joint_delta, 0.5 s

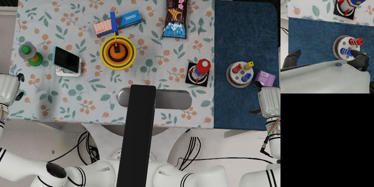R joints 19 -44 -12 -104 -80 75 11, 332 -430 178, 24 33 -91, 96 4 26, 96, tips -2 45 130, -2 157 137, -12 91 82, -30 90 78, -49 95 76. L joints -33 -43 32 -108 76 85 2, 325 441 184, 23 -29 -93, 96 -6 26, 38, tips 16 67 134, 18 126 141, 22 87 83, 39 88 76, 57 95 71. Camera 70 -19 1449, 20 1 -98, 5 -100 0

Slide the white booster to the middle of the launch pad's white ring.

R497515492516475504511506t500501500i500499500 L500500500500500500500504i500499500m500500500
